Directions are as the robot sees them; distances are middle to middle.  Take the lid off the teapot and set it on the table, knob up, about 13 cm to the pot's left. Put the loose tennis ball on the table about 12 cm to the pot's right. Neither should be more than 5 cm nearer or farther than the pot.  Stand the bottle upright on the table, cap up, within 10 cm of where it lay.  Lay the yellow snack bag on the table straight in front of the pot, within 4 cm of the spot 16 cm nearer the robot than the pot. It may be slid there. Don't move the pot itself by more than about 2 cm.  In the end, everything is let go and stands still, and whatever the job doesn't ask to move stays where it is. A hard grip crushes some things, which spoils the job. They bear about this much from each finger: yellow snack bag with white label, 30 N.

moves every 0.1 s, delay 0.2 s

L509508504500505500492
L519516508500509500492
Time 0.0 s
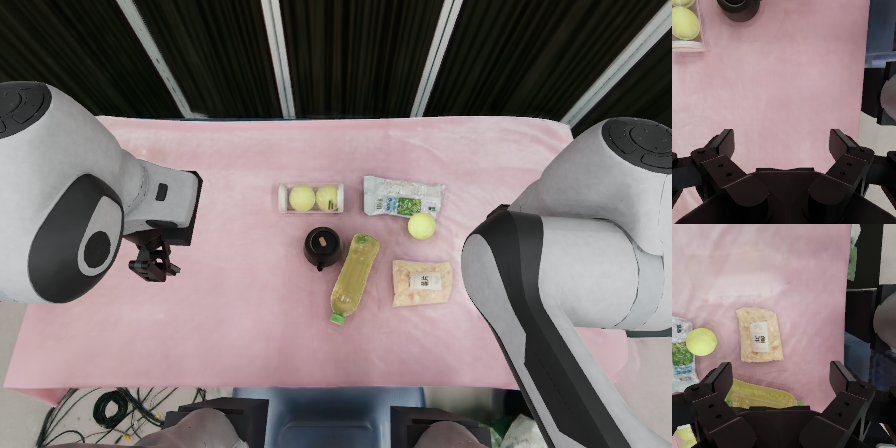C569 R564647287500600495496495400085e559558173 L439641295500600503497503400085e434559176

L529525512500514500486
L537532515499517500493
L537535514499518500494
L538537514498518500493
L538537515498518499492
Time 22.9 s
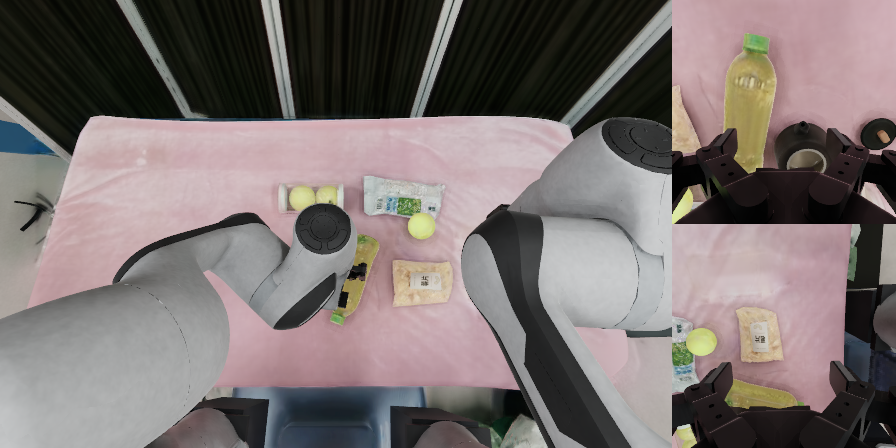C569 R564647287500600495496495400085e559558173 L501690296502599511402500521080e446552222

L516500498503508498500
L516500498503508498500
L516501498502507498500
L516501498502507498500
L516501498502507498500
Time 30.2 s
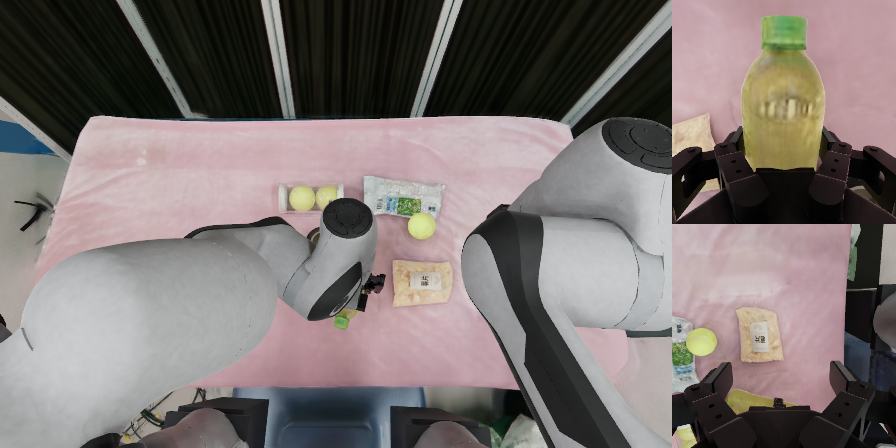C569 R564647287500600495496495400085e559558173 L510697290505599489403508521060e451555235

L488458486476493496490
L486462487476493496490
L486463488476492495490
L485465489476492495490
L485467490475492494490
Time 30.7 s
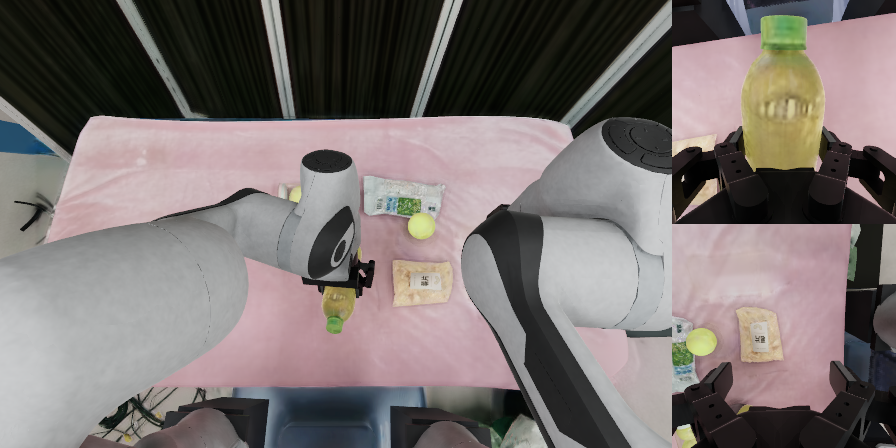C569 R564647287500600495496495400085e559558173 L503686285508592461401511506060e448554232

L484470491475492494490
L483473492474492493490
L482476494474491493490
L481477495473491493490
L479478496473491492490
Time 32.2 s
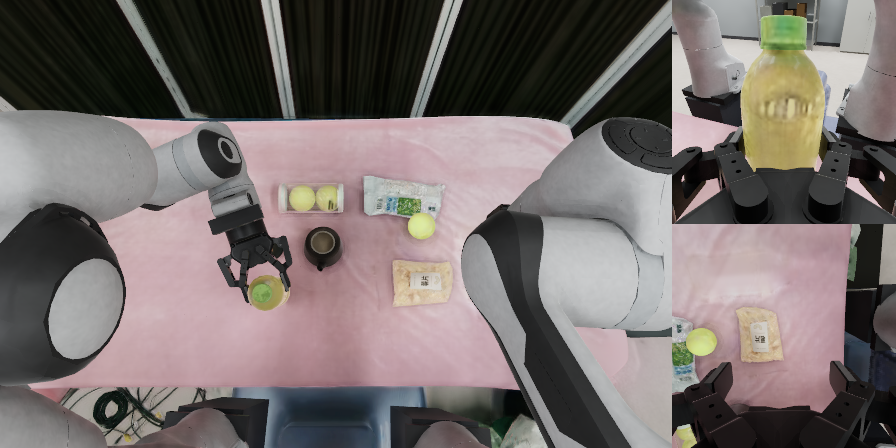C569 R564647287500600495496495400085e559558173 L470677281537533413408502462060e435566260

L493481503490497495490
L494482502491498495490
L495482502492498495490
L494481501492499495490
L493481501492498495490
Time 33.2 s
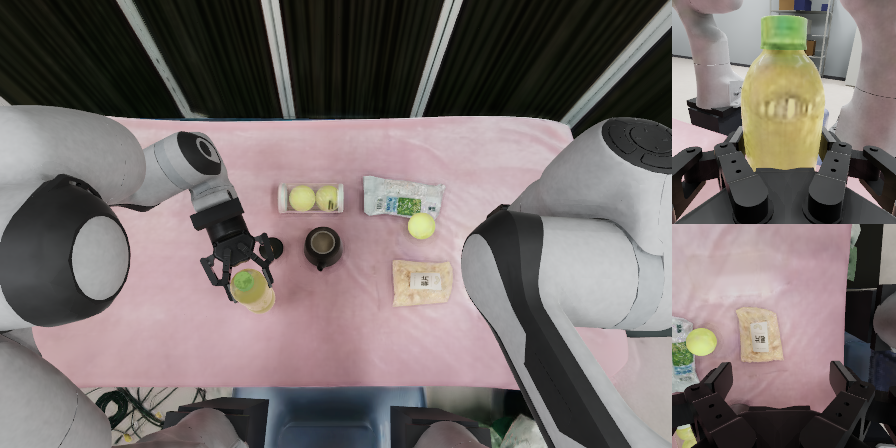C569 R564647287500600495496495400085e559558173 L462677283543519412410497456060e431572267

L502480500497500495490
L503480499497500495490
L503480499497500495490
L503483500498500496490
L503488500499499496490
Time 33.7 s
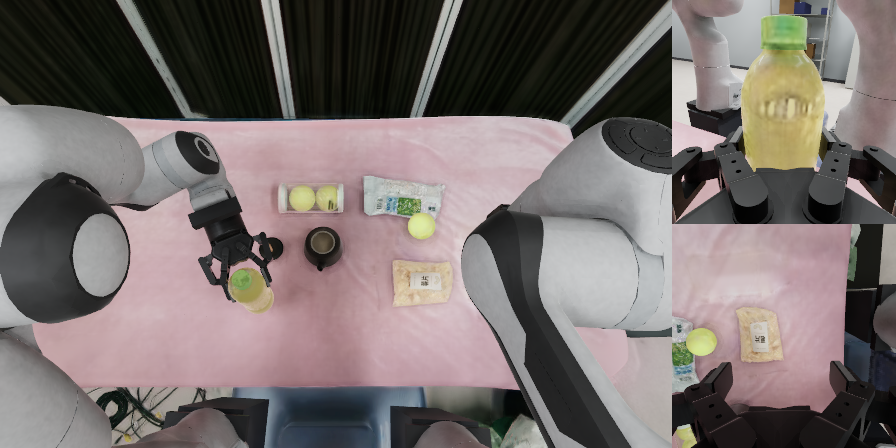C569 R564647287500600495496495400085e559558173 L462675283542516411410497457060e430573268

L503492500
L503495499
L502497499
L502499498
L501499498
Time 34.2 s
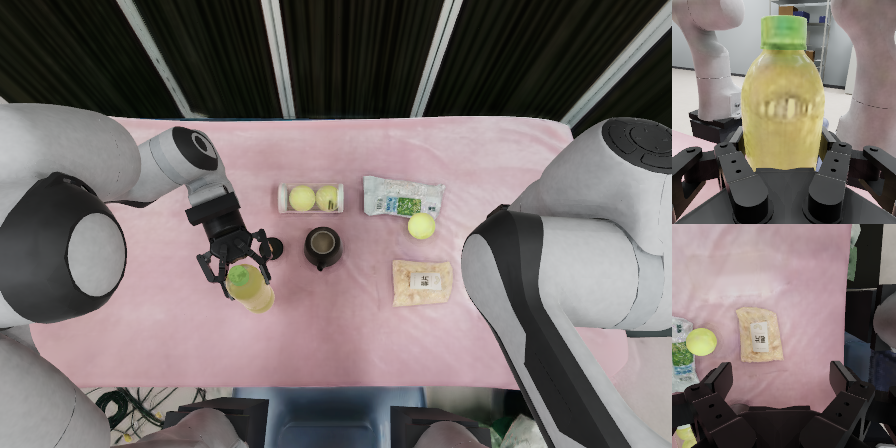C569 R564647287500600495496495400085e559558173 L462672283544514411410499456060e430573268

L501500498
L501500497
L500501497
L500501497
hold
hold
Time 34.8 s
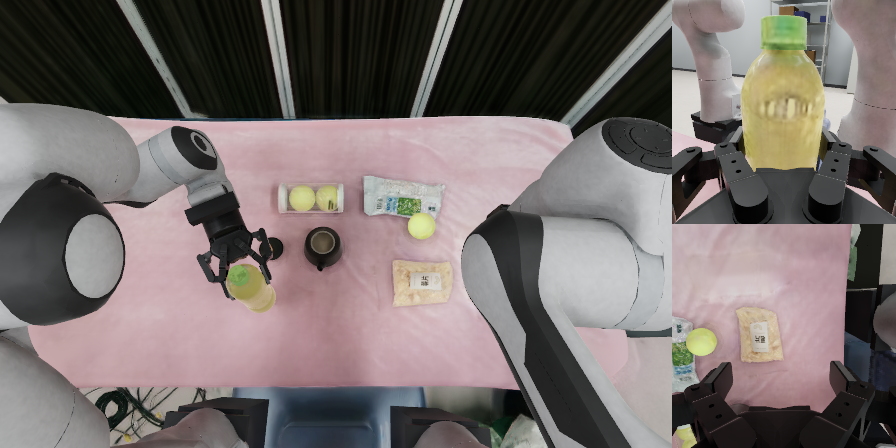C569 R564647287500600495496495400085e559558173 L462672283544514411410500456060e429572267

hold
L500502501
L500502501
R503511506500496500493 L500502501
R506522513501491500493 L500502501
R509534520501486500488 L500502501
R512543525501483500493
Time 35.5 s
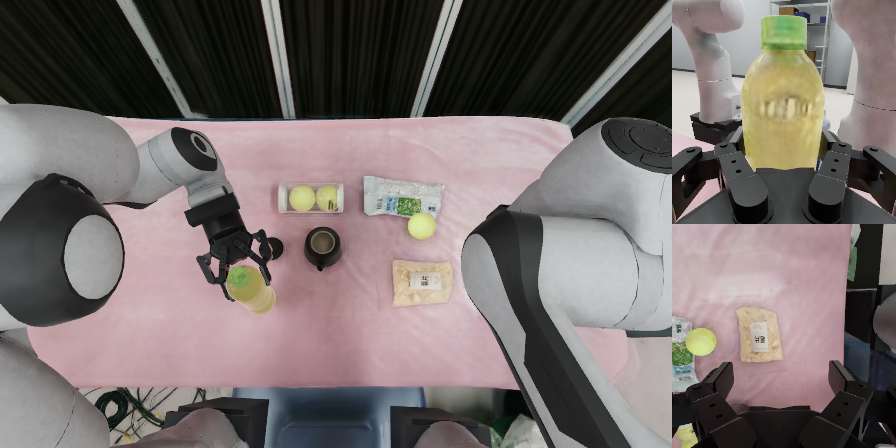C569 R565648288500600495498495400078e560557175 L463672282544514411410500456060e430572267

R512544525501483500495
R511546527501482500493
R510545528501482500493
R510546528502481500493
R507534522501486500500
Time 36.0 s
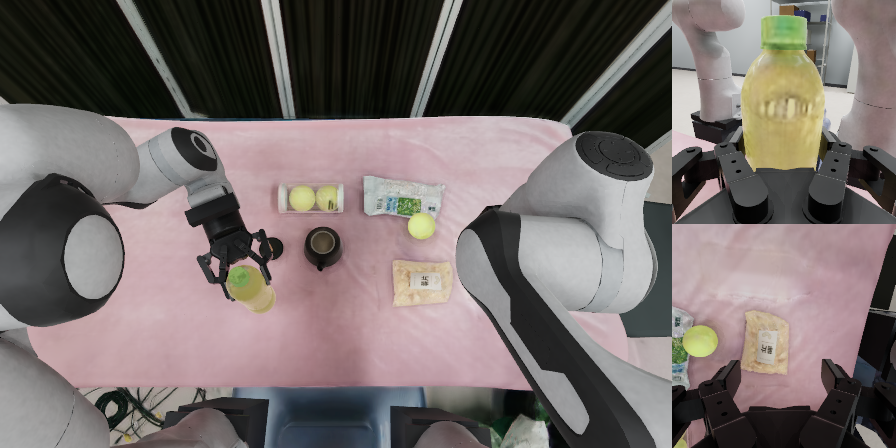C569 R569664296500600496520496402065e562553189 L463672283544515411410500456060e430572267

R507535521501486500493
R508537523502484500493
R509541527503482500494
R508532522502486499500
R508534521501487499500
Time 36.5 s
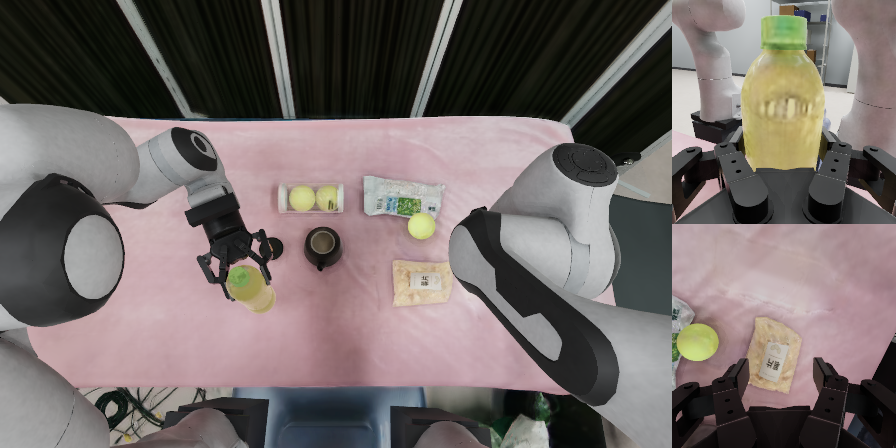C569 R571676301500600498535498407057e563551202 L463672283544515411410500456060e430572267

R507532521501487499500
R507531522502486499500
R506530521502488500500
R504523518502491500500
R503519516501493500500
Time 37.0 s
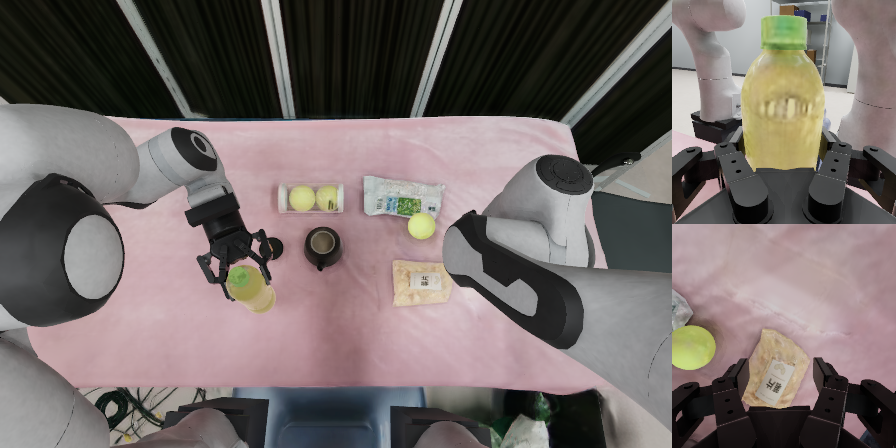C569 R574688305501600498550498414057e564551216 L462672283544515411410500456060e430572267

R501516515502494500500
R501514514502494501500
R500513513502495501500
R501513513502495501500
R501512513502496501500
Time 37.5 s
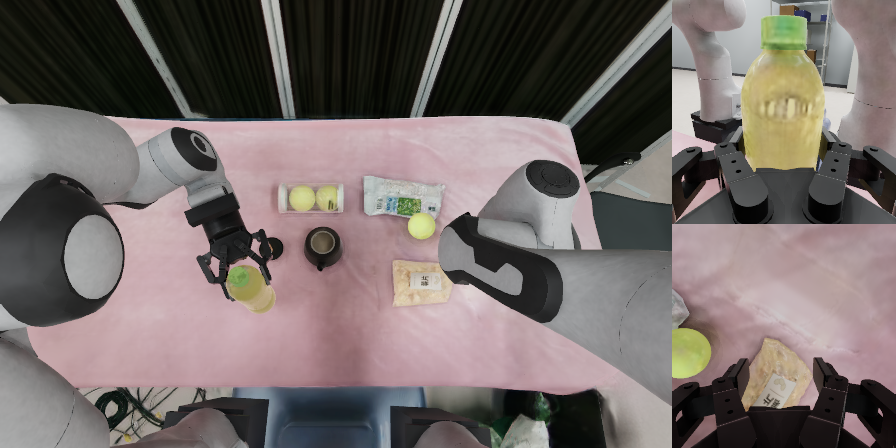C569 R575693307501600498556498417057e564552223 L462672283544515411410500456060e430572267

R501512513502496501500
R500511512502496500500
R500508511502497500500
R500506510
R500503510
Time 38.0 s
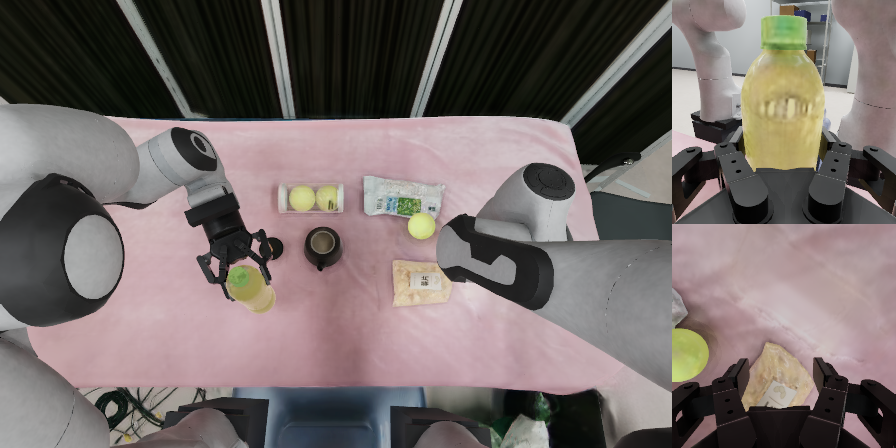C569 R575696308501600499559498420057e564553226 L462672283544515411410500456060e430572267

R500502510
R500502509
R500502509
R499503507
R499502505
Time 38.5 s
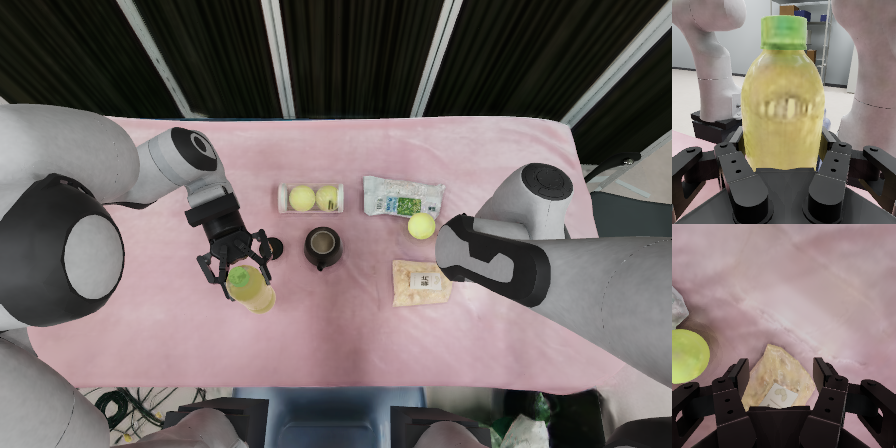C569 R575696309501600500560499420057e564553228 L463672283544515411410500456060e430572267

R500502503
hold
hold
hold
hold
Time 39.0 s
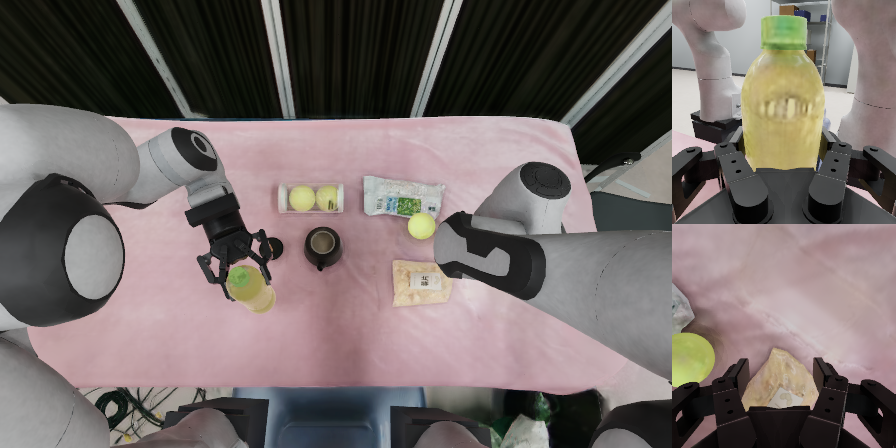C569 R575697310501600500560500420057e563554230 L462672283544515411410499456060e430572267

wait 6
R498510499
R497520499
R496531499
R496537498
R496537497
R497530498
R497524499
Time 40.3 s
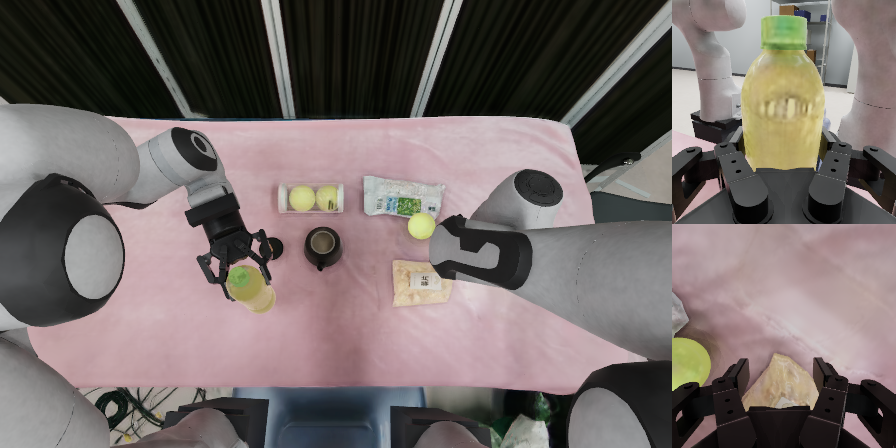C569 R575705310501600501560500420057e563556236 L462672283544515411410499456060e430572267

R498519501
R498516502
R498515502
R499514502
R499511503
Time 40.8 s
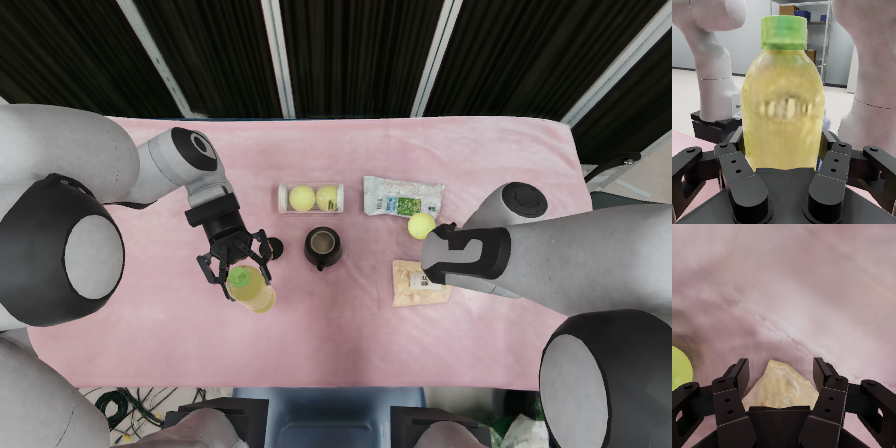C569 R574712310501600501560500420057e562559243 L462672283544515411410499456060e430572267

R500511503
R500512503
R500511502
R501509502
R501507502
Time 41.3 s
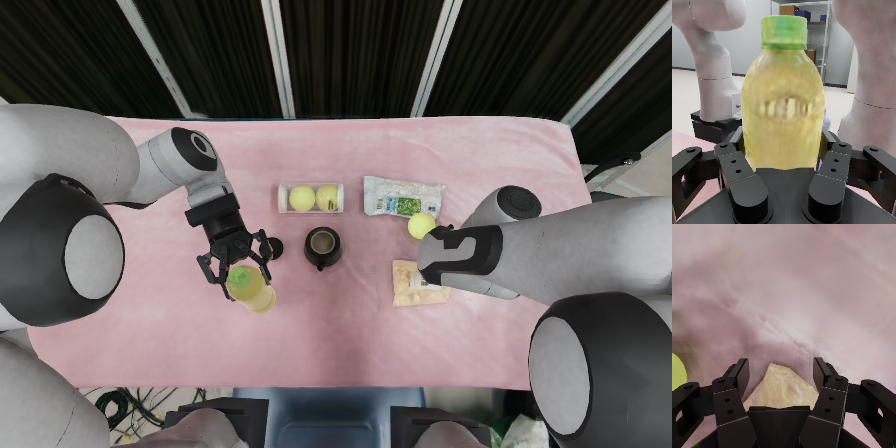C569 R574714310501600501560500420057e562560246 L462672283544515411410499456060e430572267

R501504503
R500503503
R500503502
R500503501
R501503501
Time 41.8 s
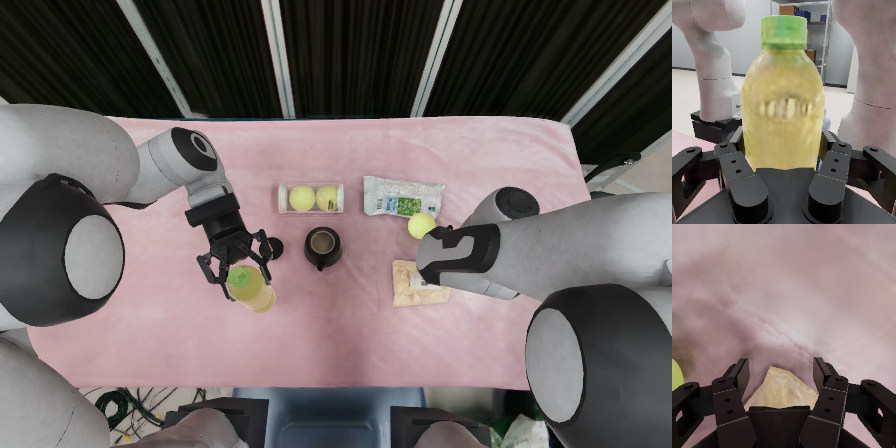C569 R574716310501600500560500420057e562561247 L462672283544515411410499456060e430572267

hold
hold
hold
hold
hold
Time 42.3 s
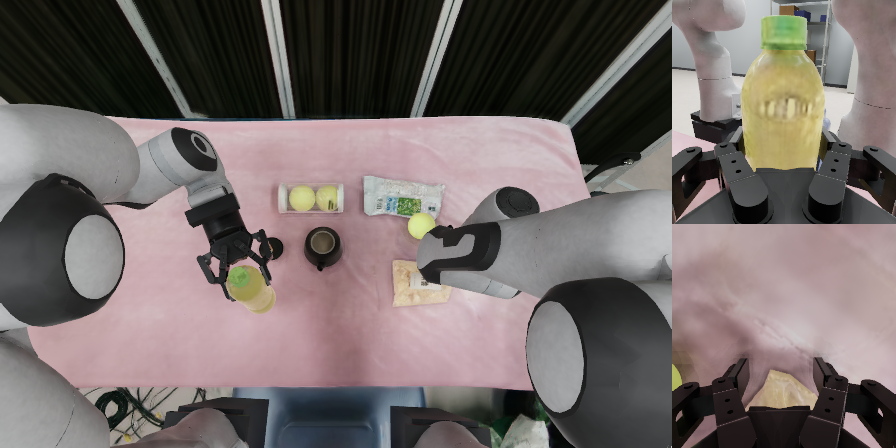C569 R574716310501600500560500420057e562561248 L462672282544515411410499456060e430572267

hold
R496498497
R494497495
R489496491
R485495488
R480495484
R477494481
R473493479500503500500
R472492478500504500500
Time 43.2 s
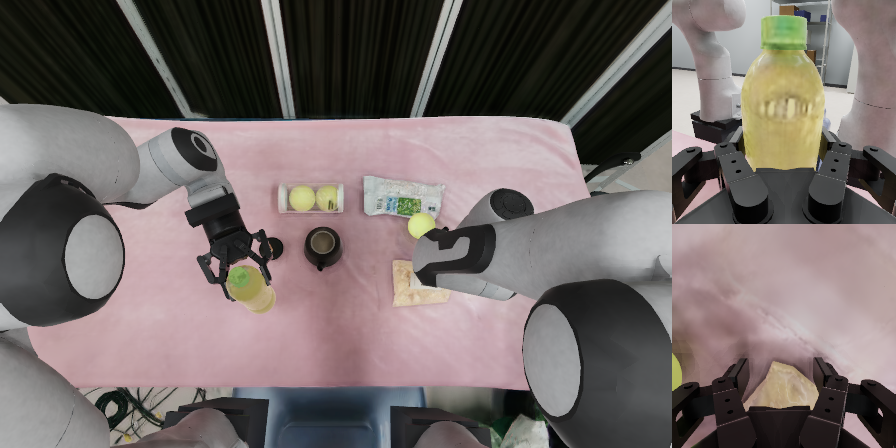C569 R571717309500600500561500421057e561561247 L462672282544515411410499456060e430572267

R470492477501505500500
R469492477501505500500
R468493476501506500500
R467493476500506500500
R467494476500507500500
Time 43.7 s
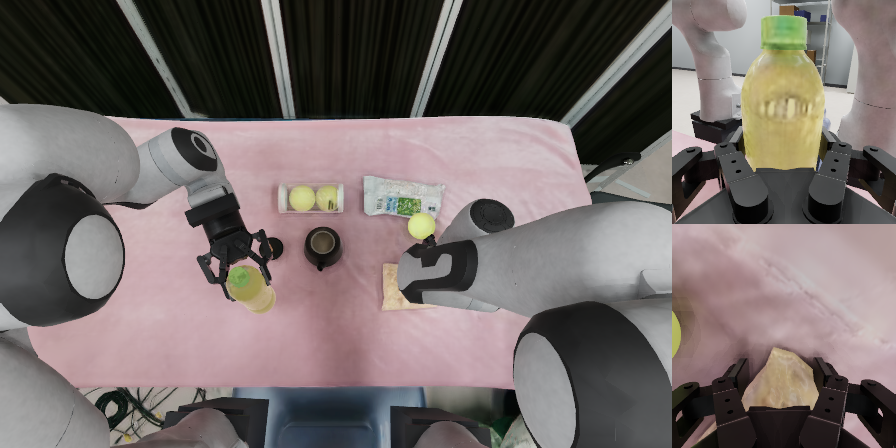C569 R561717303500600500558500419057e558560245 L462672282544515411410499456060e430572267

R468494477500507500500
R468494477501507500500
R468495477501506500500
R468495477500506499500
R468495478500506499500
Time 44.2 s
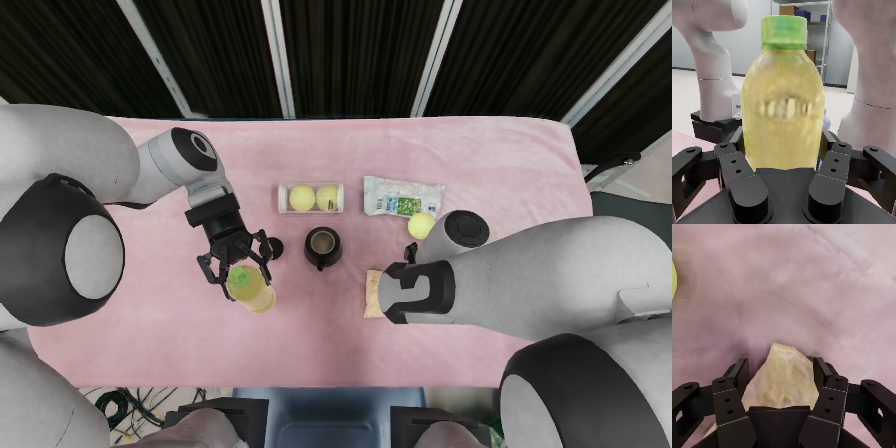C569 R550716298500600500553500415057e554558242 L462672282544515411410499456060e430572267

R468495478500506499500
R469496479500506499500
R471496479500506500500
R471496480500506500500
R471496480500506500500
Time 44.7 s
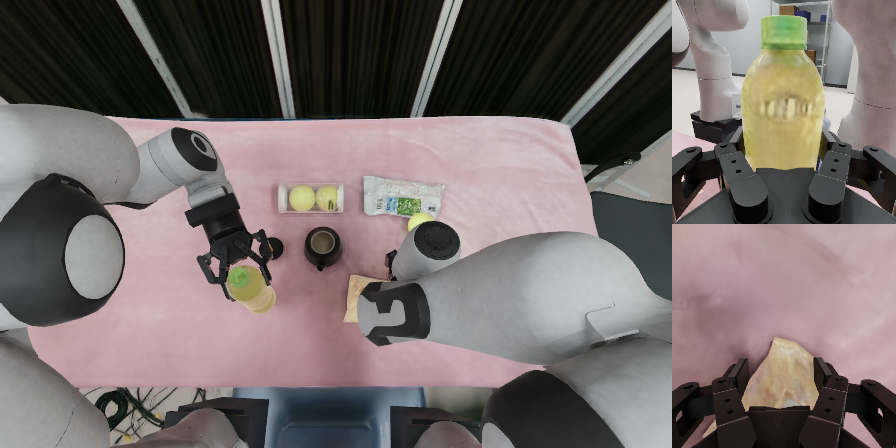C569 R537716293500600500547500412057e550558239 L462672282544515411410499456060e430572267

R470496481500506499500
R469496481500506499500
R468496481500506499500
R469497482500506499500
R470497483500506499500
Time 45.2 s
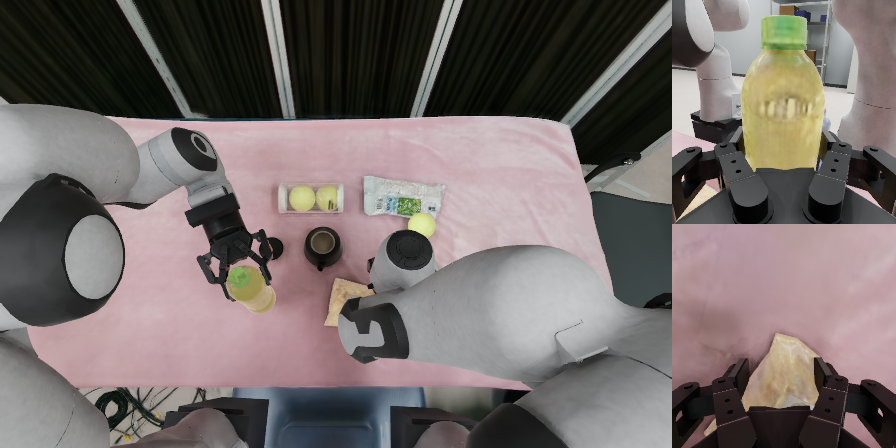C569 R527716289500600500542500409057e547557237 L463672282544515411410499456060e430572267

R470497484500506499500
R469497485500505499500
R469497487500505499500
R470496488500505499500
R474494490500504499500
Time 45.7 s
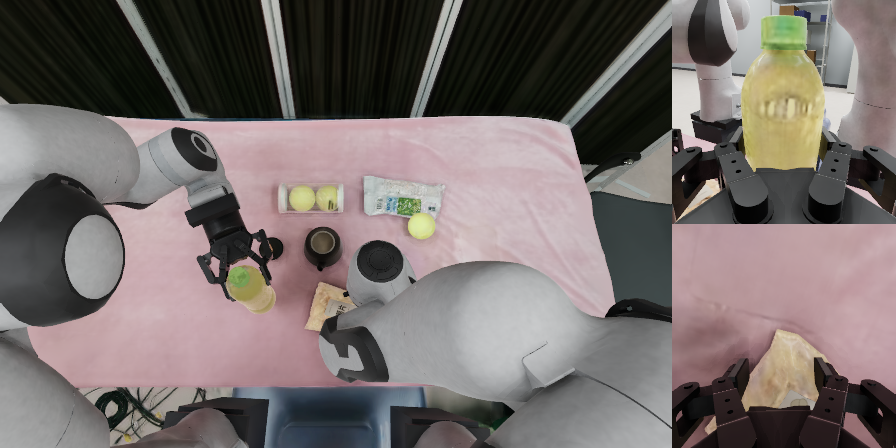C569 R516715285500600500537500407057e543557235 L463672282544515411410499456060e430572267

R478491491499503499500
R486483493
R493474494
R501461495
R508451496
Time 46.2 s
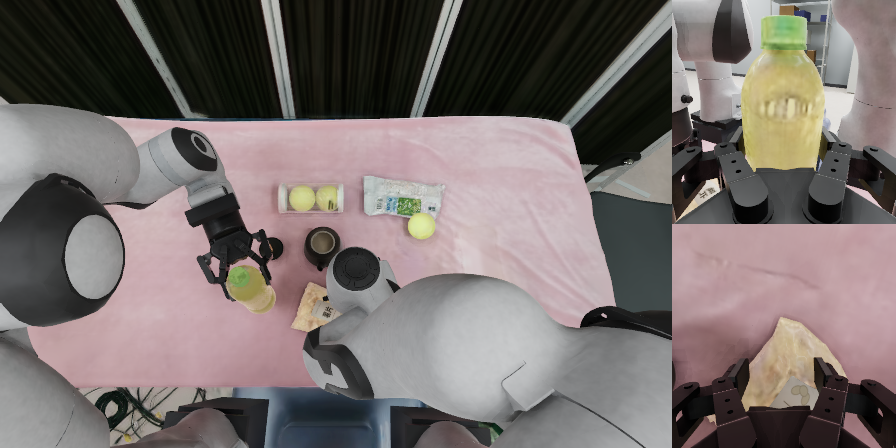C569 R507712284499600501534501406057e544556230 L463672283544515411410499456060e430572267

R512449496
R515452495
R515466493
R514480490
R513491488499502498500
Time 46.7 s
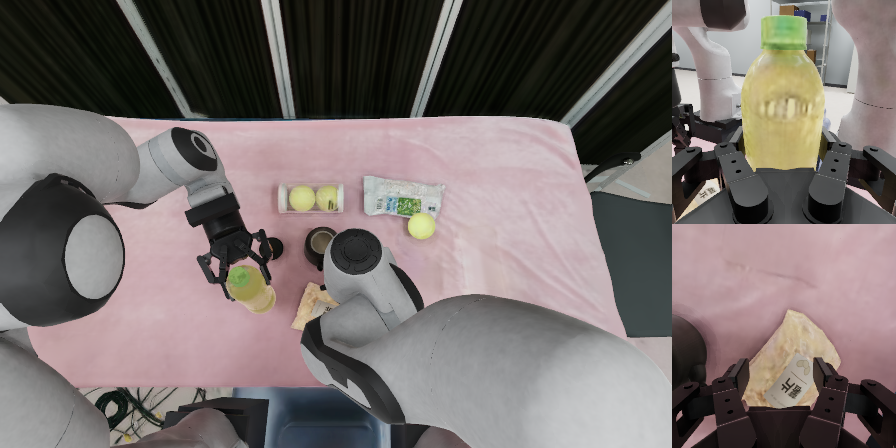C569 R508698286498600501534501406057e551552222 L463672283544515411410499456060e430572267

R512497488499501497500
R511498489499501497500
R510498491499501497500
R508497493
R505496495
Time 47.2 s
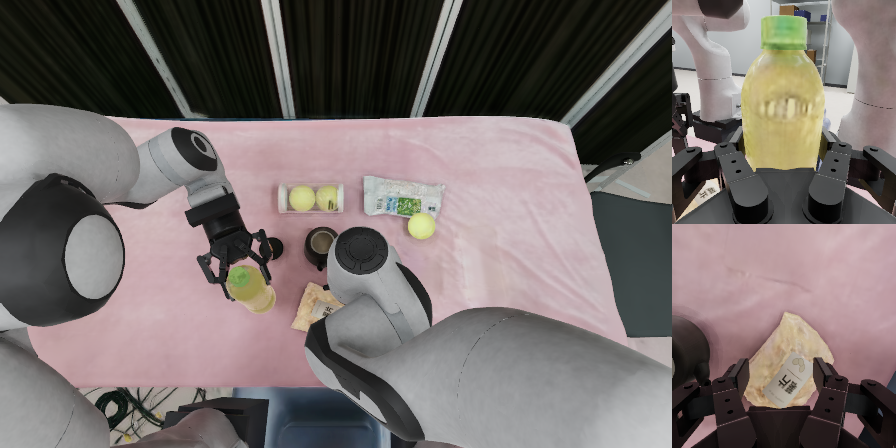C569 R509697284500600501534501406057e554551218 L463672283544515411410499456060e430572267

R502497497
R500498499
hold
hold
R499502500
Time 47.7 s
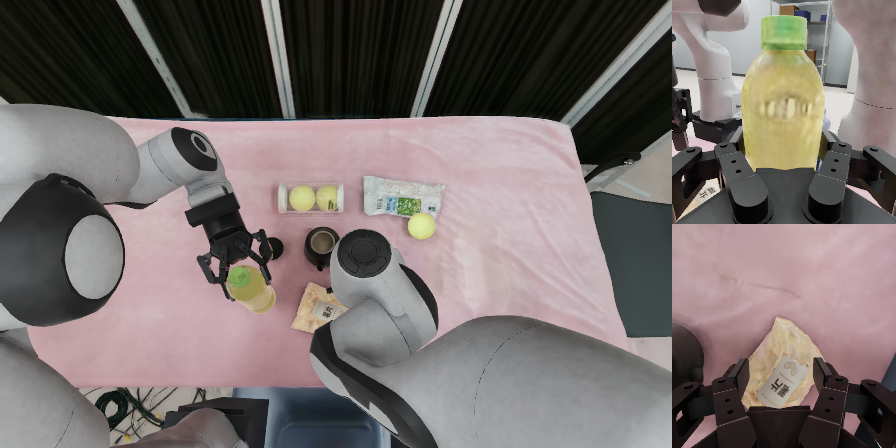C569 R511696283501600501533500406057e556551216 L463672283544515411410499456060e430572267

R499502500
R499502500
R499502500
R498502500
R498502500
R499502500
R499501501
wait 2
R499500502
R499500502
R504498508500496500500
R510497514500491500500
R518495523500484500507
R525495530500479500507
R531495535499475500510
R535496538499473499500
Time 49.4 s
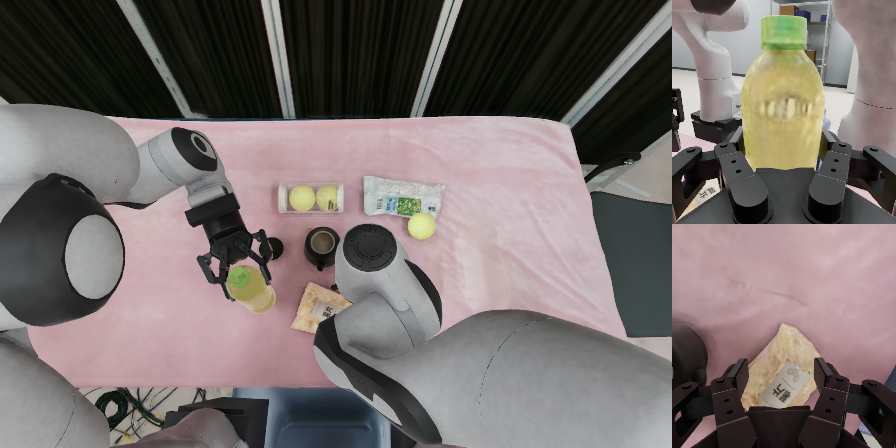C569 R514695287500600501544501410064e557551217 L463672283544515411410499456060e430572267

R537497540499472499507
R537498540499472499500
R536499539499471499507
R535500539499471499500
R534500538499471499507
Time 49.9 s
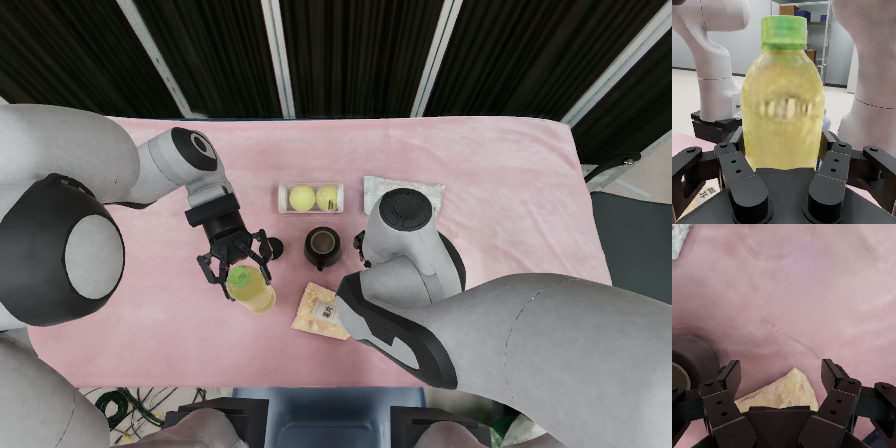C569 R528694302500600502573501432074e557552223 L463672283544515411410499456060e430572267

R533500538498472500500
R532500538498472500507
R532500539498472501500
R532501539498472501505
R530501537498474501500
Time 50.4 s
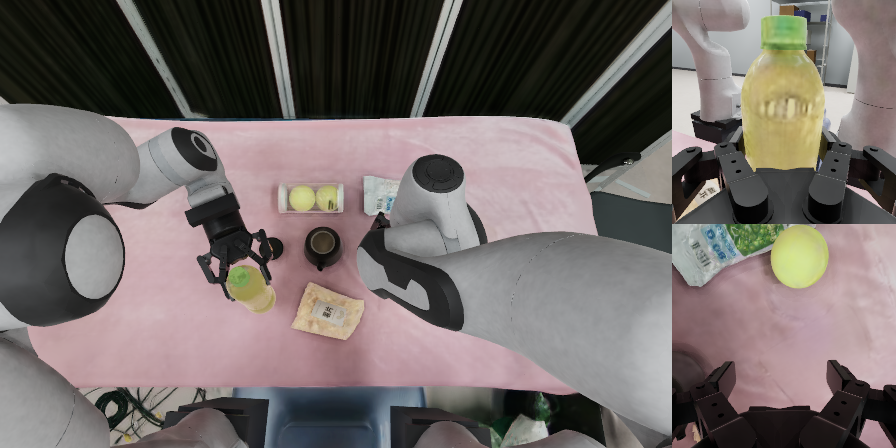C569 R540693314501600502591500458083e556553229 L463672283544515411410499456060e430572267

R522501528498480501500
R518502524498483501500
R514501520498484502500
R512501519498486502500
R511500517499488502500
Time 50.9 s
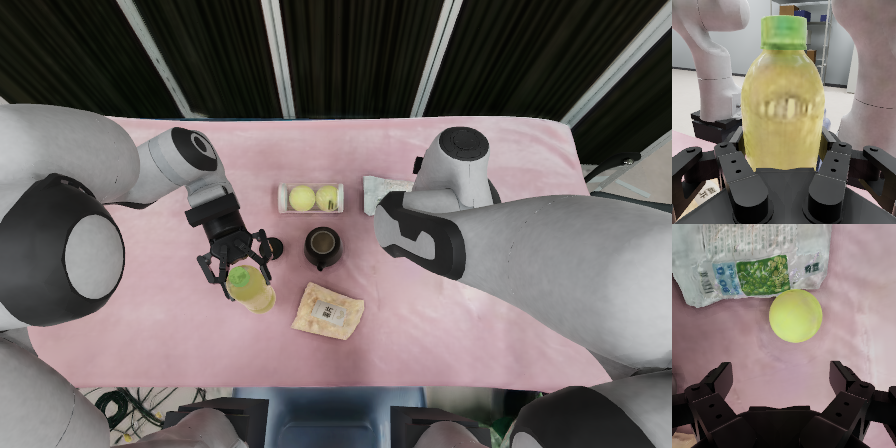C569 R550694325502600502599498483085e554556236 L463672283544515411410499456060e430572267

R508500513499491502500
R505500510499492502500
R504499509498493503500
R504499509498493503500
R504499509499494503500
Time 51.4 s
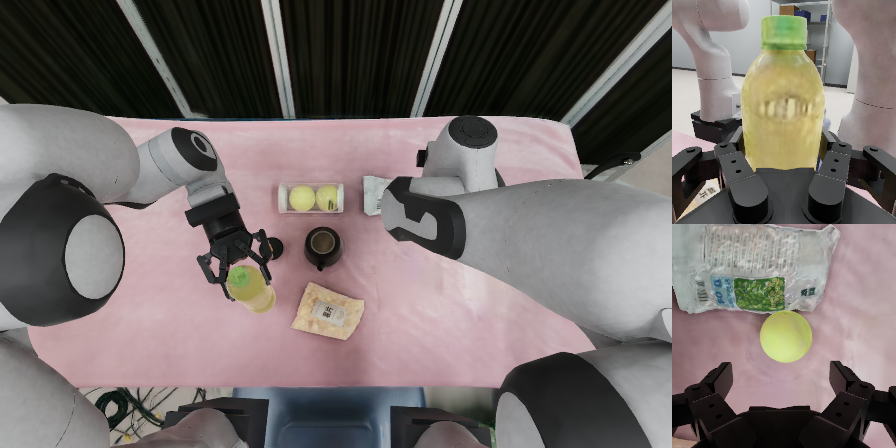C569 R554694329503600502600498494085e554557239 L463672283544515411410499456060e430572267

R504499509499494503500
R503499508499494503500
R501499506499496503500
R499499504499497503500
R497499502499498503500
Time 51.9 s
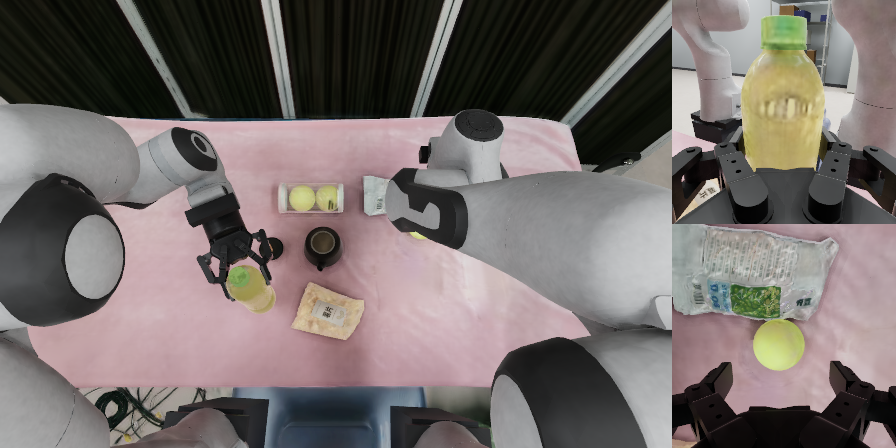C569 R557694332503600502600497501085e554558241 L463672283544515411410499456060e430572267

R496499501499498503500
R496499501499499503500
R497499501499499503500
R498499501
hold
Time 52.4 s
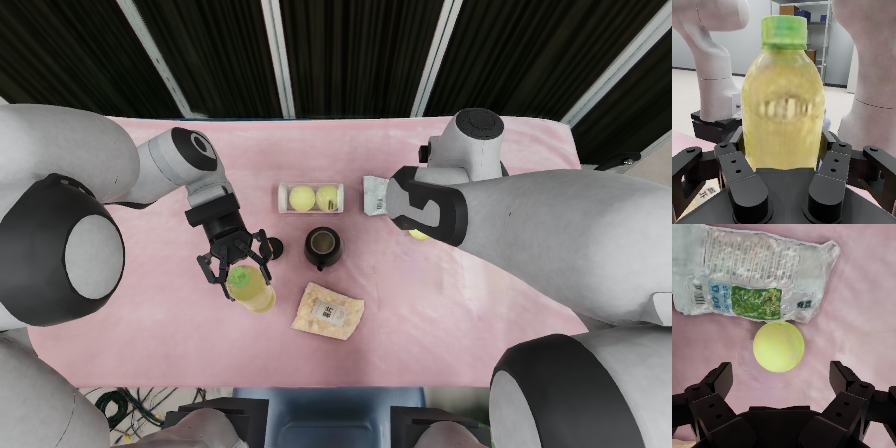C569 R556694332501600501600499502085e554558241 L463672283544515411410499456060e430572267

hold
hold
hold
hold
hold
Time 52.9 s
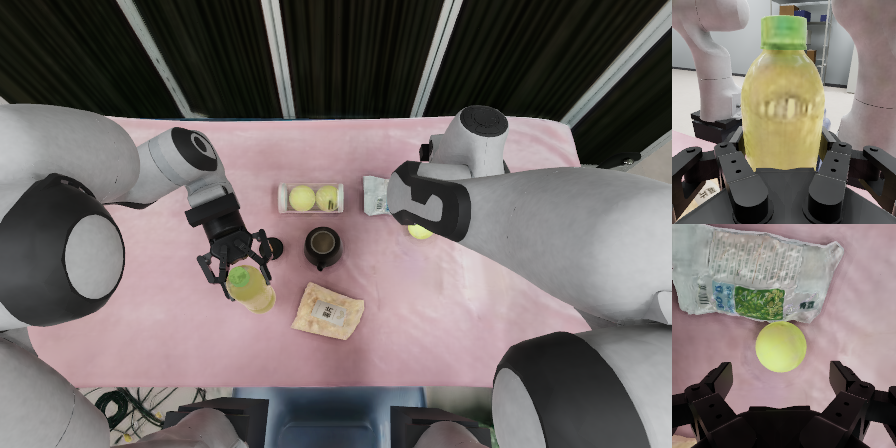C569 R556694332500600500600500502085e554559242 L463672283544515411410499456060e430572267

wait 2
R500509500
R500518499
R500530499
R501536501
R501533503
R502530504
R502524505
R502519507503500499500
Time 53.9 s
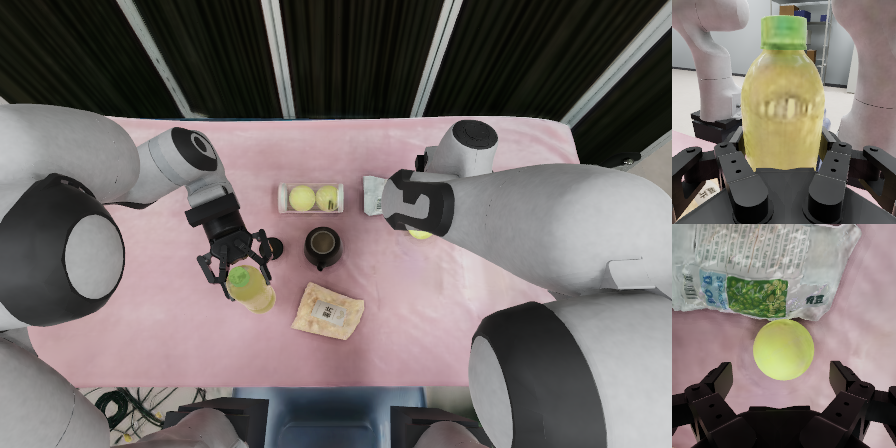C569 R555705330499600498600501502085e552562248 L463672283544515411410499456060e430572267

R502516507503500499500
R502513507503500499500
R502511507503499500500
R502511506503499500500
R502510506504499499500
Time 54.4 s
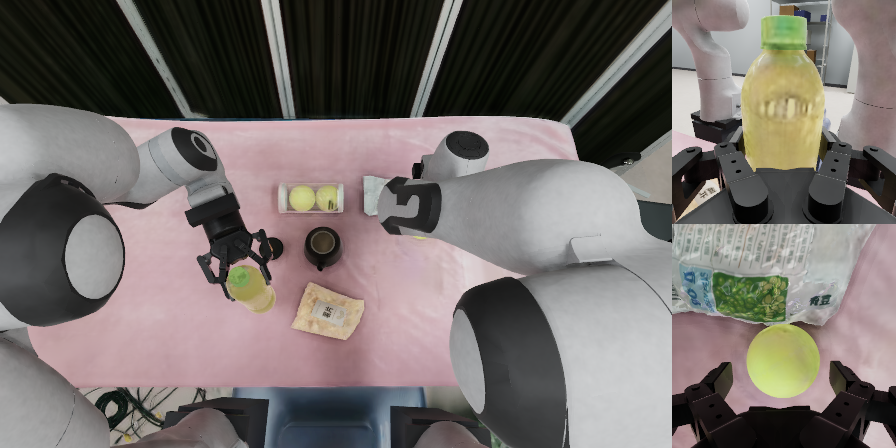C569 R555711330499600497600501502085e550565253 L463672283544515411410499456060e430572267

R502510506504500499500
R501507506504500499500
R501505505503500499500
R502502505503500499500
R502500506503500500500
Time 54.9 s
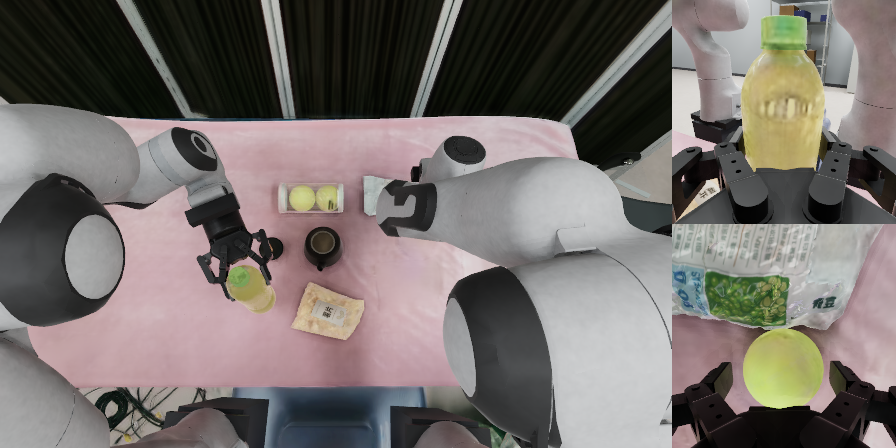C569 R555713331500600498600500502085e550566255 L463672283544515411410499456060e430572267

R502500505503500500500
R502500505503500500500
R502500504
R501501502
hold
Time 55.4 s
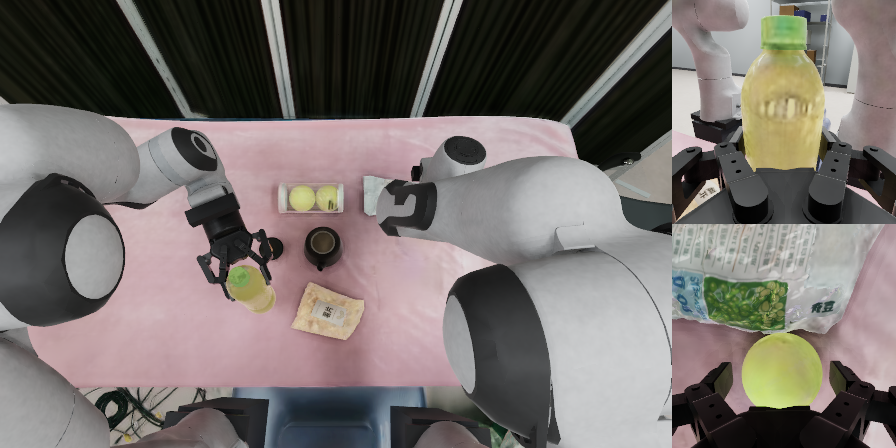C569 R556713332500600500600500502085e550567255 L463672283544515411410499456060e430572267

hold
hold
hold
hold
hold
